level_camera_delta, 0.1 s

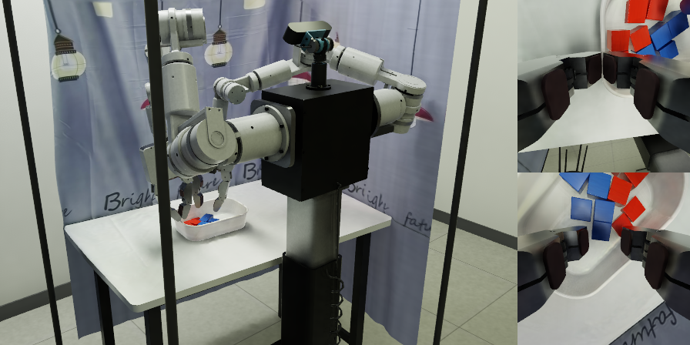R -187 792 1810, -15 99 -2, -96 -14 23, 57. L -273 785 1689, 16 99 0, 84 -13 53, 17. Camera 863, 0 34 94, 100 0 0

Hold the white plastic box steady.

R500511500500500500497 L501505500500500500499
